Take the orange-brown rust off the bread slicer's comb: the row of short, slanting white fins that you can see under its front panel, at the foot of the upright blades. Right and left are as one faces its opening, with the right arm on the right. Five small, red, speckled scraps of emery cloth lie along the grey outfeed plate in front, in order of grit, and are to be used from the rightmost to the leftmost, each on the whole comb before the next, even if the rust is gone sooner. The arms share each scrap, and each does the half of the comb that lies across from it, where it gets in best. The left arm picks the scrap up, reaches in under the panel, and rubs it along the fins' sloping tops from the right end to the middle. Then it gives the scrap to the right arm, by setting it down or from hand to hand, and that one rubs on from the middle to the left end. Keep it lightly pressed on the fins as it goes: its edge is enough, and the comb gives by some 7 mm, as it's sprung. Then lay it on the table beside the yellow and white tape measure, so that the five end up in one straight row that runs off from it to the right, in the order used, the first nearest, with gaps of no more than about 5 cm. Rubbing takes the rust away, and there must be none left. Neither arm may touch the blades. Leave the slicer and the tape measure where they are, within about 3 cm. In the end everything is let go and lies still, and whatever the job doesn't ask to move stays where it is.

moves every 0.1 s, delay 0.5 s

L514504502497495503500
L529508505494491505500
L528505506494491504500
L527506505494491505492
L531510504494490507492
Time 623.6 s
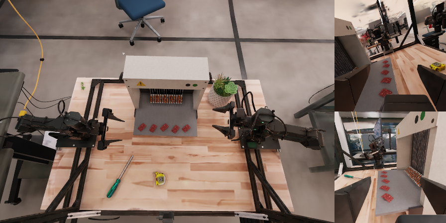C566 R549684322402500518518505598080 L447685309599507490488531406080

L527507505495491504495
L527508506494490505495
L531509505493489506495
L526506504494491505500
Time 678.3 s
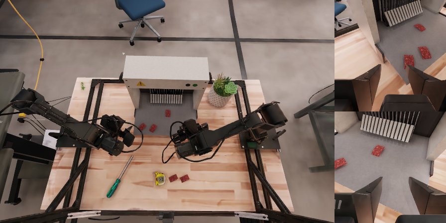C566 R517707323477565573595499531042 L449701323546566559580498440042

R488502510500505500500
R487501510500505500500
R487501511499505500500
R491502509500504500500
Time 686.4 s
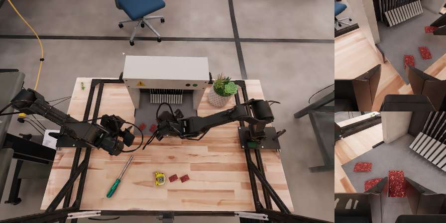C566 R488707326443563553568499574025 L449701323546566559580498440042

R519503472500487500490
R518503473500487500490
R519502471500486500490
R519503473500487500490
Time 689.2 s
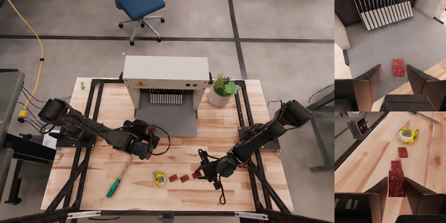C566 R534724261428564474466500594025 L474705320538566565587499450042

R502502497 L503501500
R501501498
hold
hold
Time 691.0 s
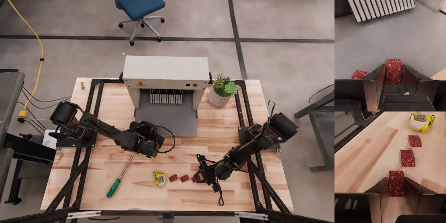C566 R535736257429564470461500592032 L479715323538565566587498452027

R501490500 L499492500
R500480501 L499483500
R504466504500505500500 L506474505
R507456508499510500500 L512470509500499499490
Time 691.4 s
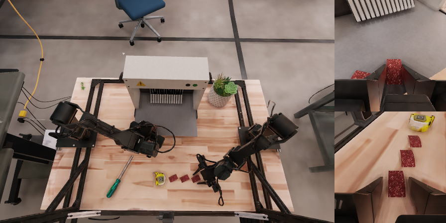C566 R535736257429564470461500592041 L479715323538565565587498451025

R506471506500507500500 L509481507
R502489502 L503492502
R499498499
hold
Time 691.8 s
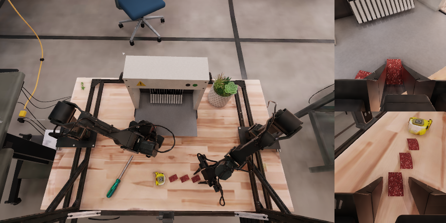C566 R535733258430565470461500592041 L479713322537567565587499451025

L501498500
L501498500
hold
hold
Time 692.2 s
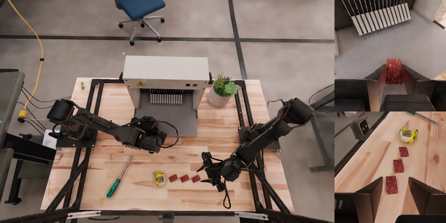C566 R537722259428565477468499595041 L482706325537566565587499452025

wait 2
L512498510501498500490
L524497518501497500490
L529497523501496500490
L518498515
L518498514500498500490
L524498518500497500490
L530497523501496499490
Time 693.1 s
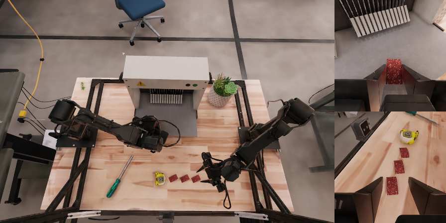C566 R537721259427565476468499595041 L485706327536566566588498453025

L518498515
L518498514501498500490
L524497518500497500490
L529496523500497500490
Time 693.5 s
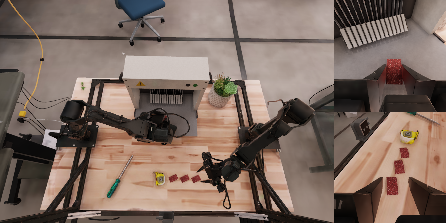C566 R537721259427565476468499595041 L494705334534565568590498457025

L518498515
L519498514501498500490
L524498518501497500490
L524498520501497500490
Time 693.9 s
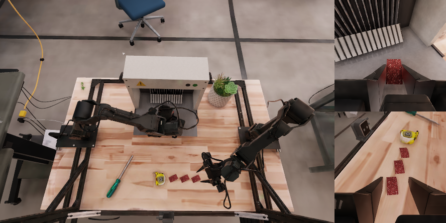C566 R537721259427565476468499595041 L504704340532564570592498461025

L516505519
L511512519500499500490
L505515516
L502512513
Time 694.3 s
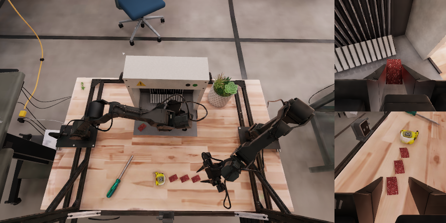C566 R537721259427565476468499595041 L513703347529564571593498464025

L496507505
L491504501
L483503500
L478502501
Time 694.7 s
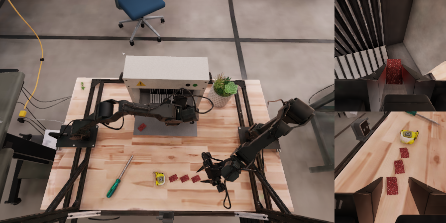C566 R537721259427565476468499595041 L519706355527563572594498466025

L476503502
L476502501
L475502501
L475503501
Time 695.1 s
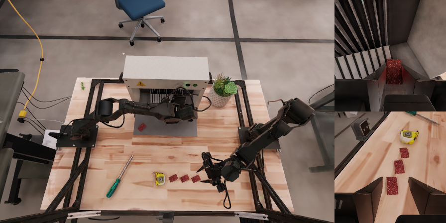C566 R537721259427565476468499595041 L517708357528563572594497466025

L476503501
L475502502
L480502501
L485502501
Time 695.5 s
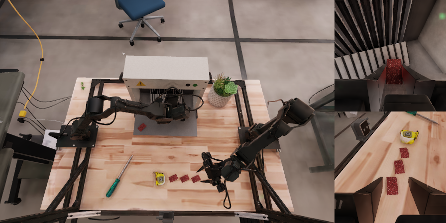C566 R537721259427565476468499595041 L510708357528563572594497466025

L492498497
L496494495
R499494511500508500500 L498494484499494501490
R496486522499516500500 L498494476499488501490
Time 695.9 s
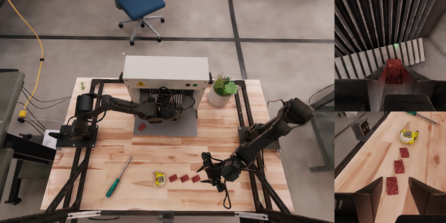C566 R537721259427565476468499595041 L499708358528563572594497466025

R495483528499521500500 L502500475498484500490
R495484527500521500500 L505508481498484500490
R496485527500520500500 L507512485498483500490
R496485527500519500500 L508514485498483501490
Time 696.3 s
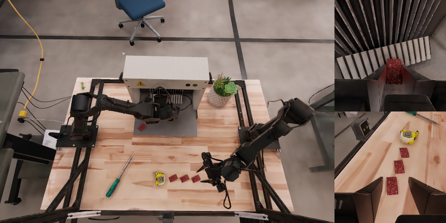C566 R537721260427564477469499595041 L496707356527564572594498467025

R496487527499520500500 L505514490498490500490
R496488526499520500500 L501514497499497500490
R496491526500520500500 L500513501
R496493527500520500500 L499509501
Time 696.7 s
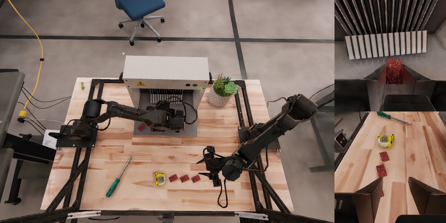C566 R534715270423564497496499600041 L498707348511565575599498488025

R496495527500520500500 L500505500500500500518
R496496526499519500500 L500502500500500500518
R496498526500519499500 L499491498500500501516
R496498526500520500500 L499481495
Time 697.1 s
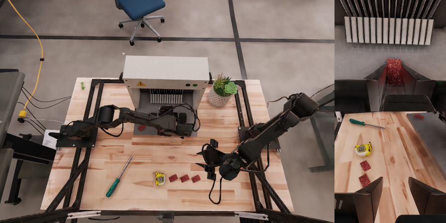C566 R533710279425564515520500598041 L499712344502566575600497500025

R496498526500520500500 L488478490500504500500
R495497526500520500500 L478481487500508500500
R495498524500518500500 L471489486500512500500
R494498522500516500500 L468495486501514501500
